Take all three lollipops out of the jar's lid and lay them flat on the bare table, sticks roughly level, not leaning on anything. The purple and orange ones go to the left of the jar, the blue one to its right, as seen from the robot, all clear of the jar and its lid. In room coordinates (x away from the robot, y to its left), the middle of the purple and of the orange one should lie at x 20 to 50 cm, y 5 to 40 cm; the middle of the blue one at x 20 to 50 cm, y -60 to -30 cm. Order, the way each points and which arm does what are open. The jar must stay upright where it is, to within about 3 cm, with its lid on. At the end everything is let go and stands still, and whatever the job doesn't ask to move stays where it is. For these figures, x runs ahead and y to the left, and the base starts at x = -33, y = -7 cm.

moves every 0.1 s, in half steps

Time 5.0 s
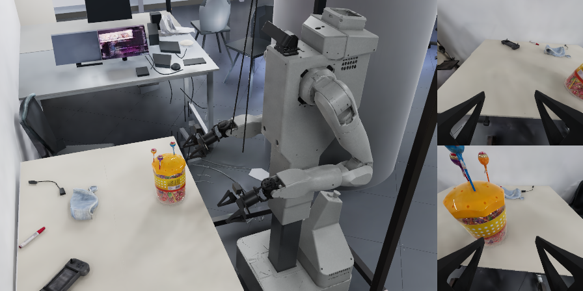C534 R463808682414536464462502592089e611798738 L504807574411535469466495594089e651798634 E500558

R498486495501488503500 L481478521494512500500
R493474497502478505500 L458454541488522502500
R487456495502466507489 L431432567490536505489
R480442496499462508489 L412416577494540509489
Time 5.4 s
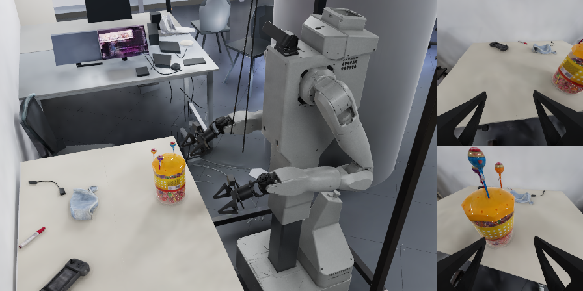C534 R462802679422533447445502583081e604798747 L496801585408535484483499599081e648800626 E500558

R477436493499458508487 L402420586496544511488
R478438489499456508493 L402428590497544512493
R477438489497454507489 L399442592498544510489
R471440491497454507493 L398450591499544508493
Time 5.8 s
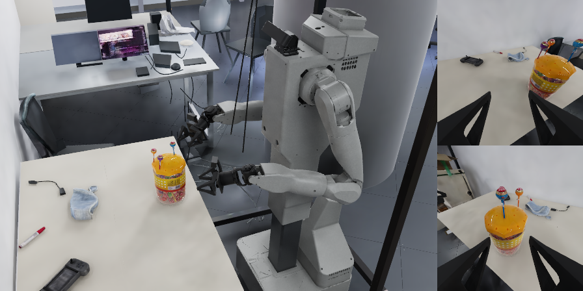C534 R460789675443528423420502560065e586797763 L478789603405529514514500599065e632805612 E500558

R468444488495456507489 L391454597501546509490e373512431
R469442486495456507493 L384456605501550509493e359506434
R469450479495460507490 L378464609501550509490e347498442
R468456477496464505494 L378470607501550509493e344492449
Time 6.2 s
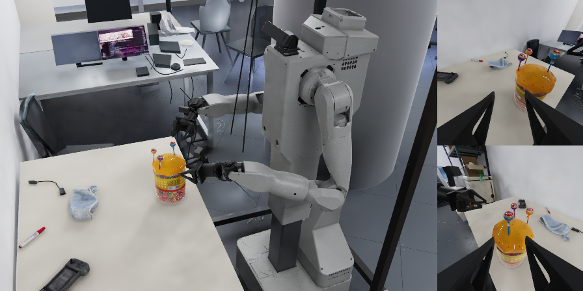C534 R455780671465523409407500536053e567794771 L464786617410526535536499593054e616806603 E500558

R480476486497480503500 L403474582501538509500e375490464
R484486492499488504500 L413480567501532509500e389488471
R494500483498484499500 L423486553502528507500e402486481
R494502487498488499500 L454490525500514504500
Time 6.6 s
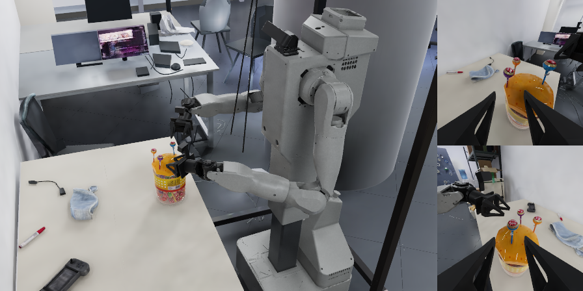C534 R454778666481521404402500520050e555793771 L448785631420523556557500582050e596804597 E500558

R488492504 L480486507
R494496509 L497492507
R500502504 L499498508
R500500506 L499496508
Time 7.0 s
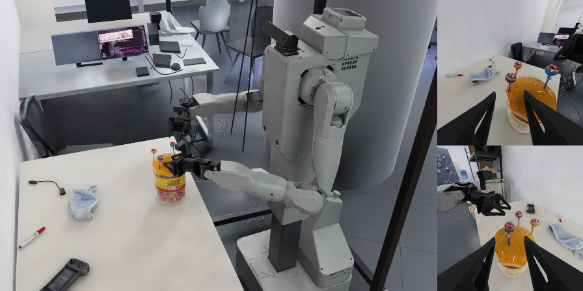C534 R452777666481521404402499520050e554793771 L446783631420522556558501582050e593804596 E500558

R500500506 L498496506
R501502503 L499496502
hold
hold
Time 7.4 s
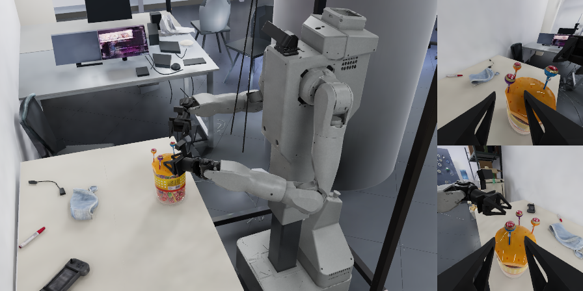C534 R452777666481521404402500520050e554793771 L446783632420522556558501582050e593804597 E500558

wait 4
L481500514500506500500
L462500530500512500500
L454502536501516498495
L453490527501516503495
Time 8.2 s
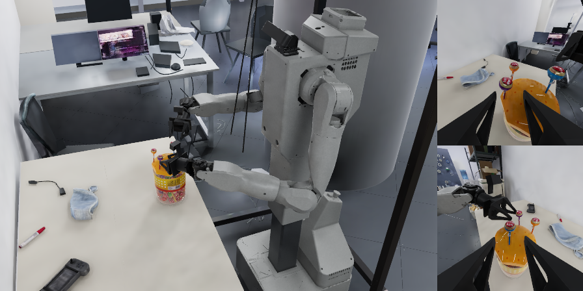C534 R452777666481521404402500520050e554793771 L441785637425522563564499577047e586803597 E500558

L466494516499512502495
L475502509500508500495
L488500508500504500495
L493500506500502500495
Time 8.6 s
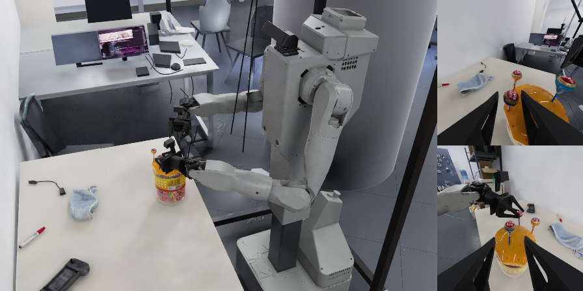C534 R452777666481521404402500520050e554793771 L436784639428521566568500574040e580801596 E500558

L500502504500502500495
L502502501500500500495
L503500499500500500495
L503498499500500500495
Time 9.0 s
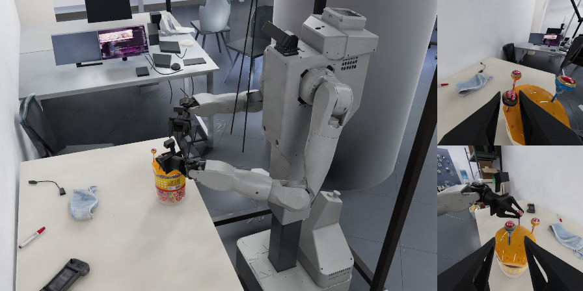C534 R452777666481521404402500520050e554793771 L436784639428521566568500573032e580801596 E500558

L500498500500500500495
L500498500500500500495
L500482500501500498495
L502466501501500498495
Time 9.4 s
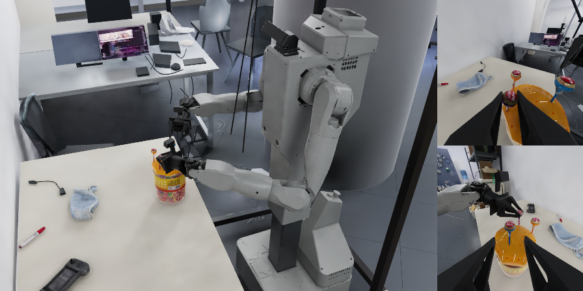C534 R452777666481521404402500520050e554793771 L436784639428523566567499574025e580801596 E500558

L502452501500500500495
L501446503501502503495
L499462502501502503495
L497482501499502502509
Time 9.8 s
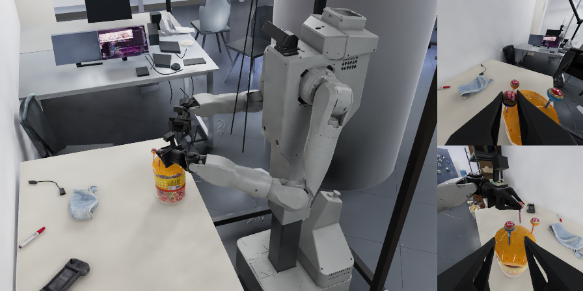C534 R452777666481521404402500520050e554793771 L436776639428521566568500573025e578800595 E500558

hold
hold
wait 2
L515502467489502489500
R497500501 L530504434480504479500
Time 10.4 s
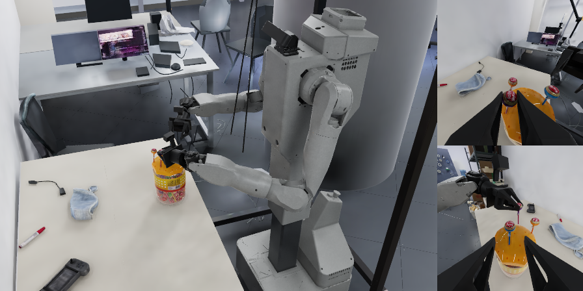C534 R452777666481521404402500520050e554793771 L438777640431525567569498572025e577799594 E500558

L542512388468506472500
L545524359459506467500
R496502477500494500500 L551548355453510460500e506422337
R492506456500488500500 L557568350450510457500e509408336
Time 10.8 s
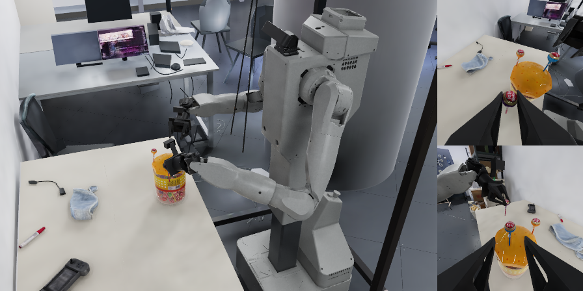C534 R453777664483521404401500517050e552793770 L447782620444554563574498567025e578790570 E500558

R488504448500484500495 L558588347445512455500e509398342
R483502457501484503495 L559608334439510452500e507392352
R484502470501488503495 L556628335435510451500e499394373
R484500481501494503495 L550636341435510453500e488402399
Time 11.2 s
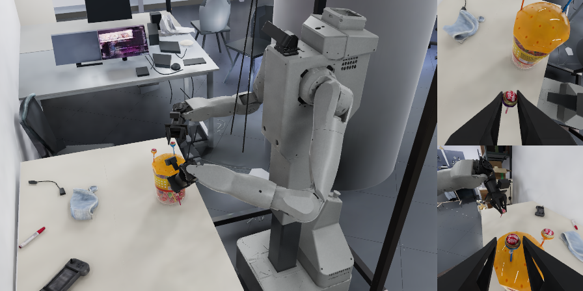C534 R451778656493520402400500507043e544793766 L456801601467583546579498561025e577776551 E500558

R491498490500496500495 L540640361438508456500e473420431
R495500496500498500495 L530636385441508459500e461442463
R499502497502500501495 L518628417447508466500
R500502500502500501495 L506614451455508473500
